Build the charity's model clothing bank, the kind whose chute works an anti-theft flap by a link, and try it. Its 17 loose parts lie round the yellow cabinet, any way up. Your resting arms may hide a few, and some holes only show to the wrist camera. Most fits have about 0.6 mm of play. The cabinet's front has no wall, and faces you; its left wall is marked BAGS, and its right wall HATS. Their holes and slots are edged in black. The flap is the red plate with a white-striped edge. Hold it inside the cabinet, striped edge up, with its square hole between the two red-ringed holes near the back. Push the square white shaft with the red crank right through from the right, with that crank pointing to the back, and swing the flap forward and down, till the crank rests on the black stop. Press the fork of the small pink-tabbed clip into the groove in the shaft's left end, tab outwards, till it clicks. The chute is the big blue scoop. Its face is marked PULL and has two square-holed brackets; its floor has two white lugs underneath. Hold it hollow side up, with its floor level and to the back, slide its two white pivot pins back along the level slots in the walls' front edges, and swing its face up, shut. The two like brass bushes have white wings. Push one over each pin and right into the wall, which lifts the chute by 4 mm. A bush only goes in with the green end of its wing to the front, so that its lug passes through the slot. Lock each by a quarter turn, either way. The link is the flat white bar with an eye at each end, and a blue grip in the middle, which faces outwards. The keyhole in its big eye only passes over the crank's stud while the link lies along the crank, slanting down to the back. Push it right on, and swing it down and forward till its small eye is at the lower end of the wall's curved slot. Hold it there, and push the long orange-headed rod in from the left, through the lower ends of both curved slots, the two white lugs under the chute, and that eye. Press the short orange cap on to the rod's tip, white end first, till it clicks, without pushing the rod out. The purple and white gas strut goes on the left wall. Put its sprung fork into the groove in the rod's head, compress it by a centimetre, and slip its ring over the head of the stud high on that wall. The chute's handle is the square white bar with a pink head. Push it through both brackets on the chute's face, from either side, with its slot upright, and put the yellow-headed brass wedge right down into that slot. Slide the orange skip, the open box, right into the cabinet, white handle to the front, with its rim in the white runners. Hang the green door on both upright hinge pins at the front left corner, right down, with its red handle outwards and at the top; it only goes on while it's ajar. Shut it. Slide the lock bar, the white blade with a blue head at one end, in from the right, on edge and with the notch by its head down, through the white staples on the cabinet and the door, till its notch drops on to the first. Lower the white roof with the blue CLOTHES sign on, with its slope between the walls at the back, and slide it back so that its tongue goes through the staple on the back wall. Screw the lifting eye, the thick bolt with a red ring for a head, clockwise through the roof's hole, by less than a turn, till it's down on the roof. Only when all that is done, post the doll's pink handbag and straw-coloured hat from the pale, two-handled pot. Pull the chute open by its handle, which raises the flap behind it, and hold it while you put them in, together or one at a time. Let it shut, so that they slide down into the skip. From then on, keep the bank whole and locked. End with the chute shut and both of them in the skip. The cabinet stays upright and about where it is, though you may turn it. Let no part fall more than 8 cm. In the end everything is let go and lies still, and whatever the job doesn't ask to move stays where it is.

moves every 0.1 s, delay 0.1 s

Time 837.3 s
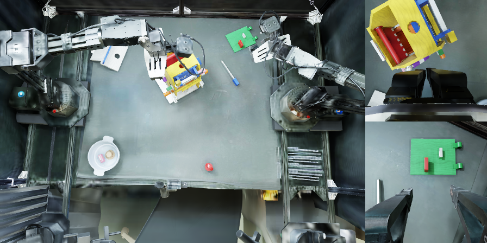C580 R570738372469575558588500547045 L478704332520598500493502600000

R499504499 L437469486503497473500
R499504499 L437470486503497473500
R499504499 L448476489503498475500
R500504499 L459481492503498476500
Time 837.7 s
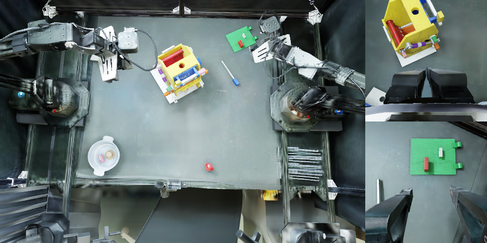C580 R570738372469575558588500547045 L457691328551586504489501599000

R500504499 L478492495501499486500
R500505499 L492498498501500494500
R500505499 L499503499
R500505499 L500503500
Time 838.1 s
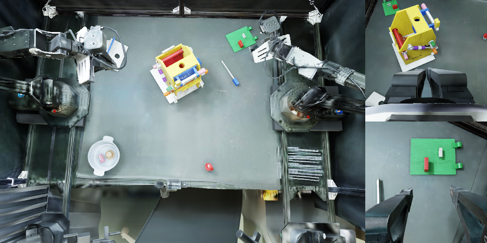C580 R570738372469575558588500547046 L449687326565576507488502599000

R499504499 L501504499
R499504499 L501504499
R499504499 L501503499
R499504499 L501503500
R499504499 L501504500
R499504498 L501503499
R500504499 L501503499
R500504499 L502503499
R500505499 L501503499
R500505499 L501503499
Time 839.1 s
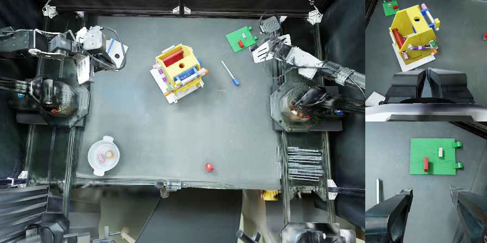C580 R570738372469575558588500547046 L449687326565576507488501599000

R499504499 L501503500
R499504499 L501504499
R499505499 L502503500
R499504499 L501503500
R499504499 L501503499
R499504499 L501503499
R500504499 L501503500
R499504499 L502503500
R499504499 L501503499
R499504499 L501503500
R499504499 L501503500
R490508495496497502484 L501504500
R481513490493493504484 L502503499
R471519490492492508490 L501503499
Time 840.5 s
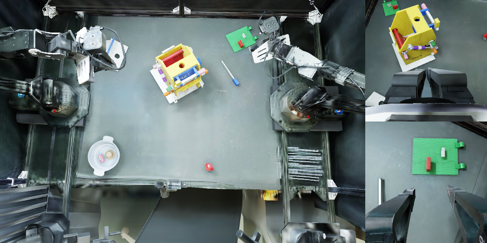C580 R568739371466575556587502550035 L449687326565576507488501599000

R465523491492493511500 L501503500
R473519494494496509500 L501503500
R482519502498500506500 L501503500
R487521508500503505500 L501503499
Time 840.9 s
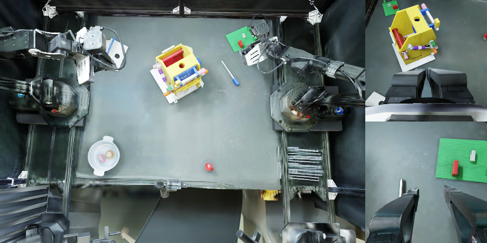C580 R558744370454574550581513557030 L449687326565576507488501599000

R495522510501503502500 L502503500
R502518509502506498500 L501503500
R510517511503509496500 L501504499
R513518511502511495500 L501503500
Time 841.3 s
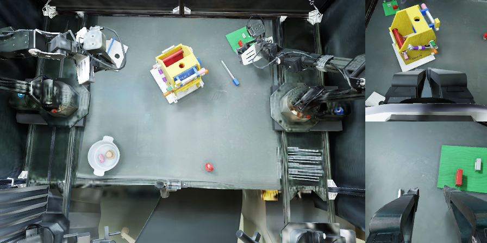C580 R556748375453570553582512557030 L449687326565576507488501599000

R513519510501512496500 L501503500
R513517506500510496500 L501503499
R511514502500506496500 L501504499
R509513499499503496500 L501504500
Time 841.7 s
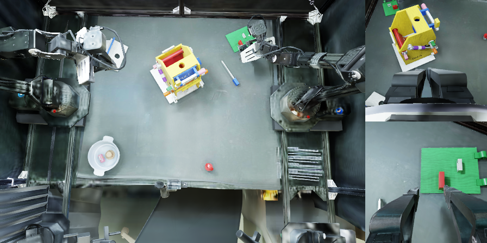C580 R561752379463569561588506547030 L449687326565576507488501599000

R507511499499502496500 L501503500
R507511498499502496500 L501503499
R508511499499503496500 L502503500
R508510499499503496500 L501503500
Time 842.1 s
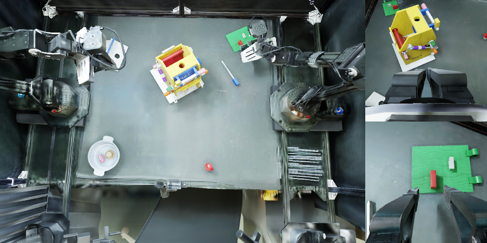C580 R563754381467570564590502544030 L449687326565576507488501599000

R505510497499502497500 L501504500
R502509495 L501503499
R501507495 L501503499
R500507494 L501504500
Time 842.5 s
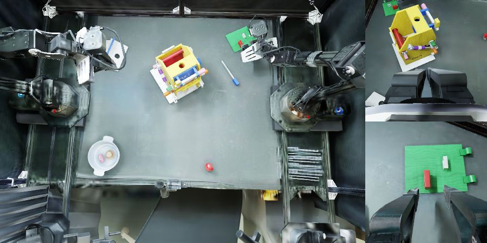C580 R565754382470570565591499542030 L449687326565576507488501599000

R500507495 L501504500
R500506494 L501503499
R500506494 L501503499
R500506494 L501503500
R500506495 L501503500
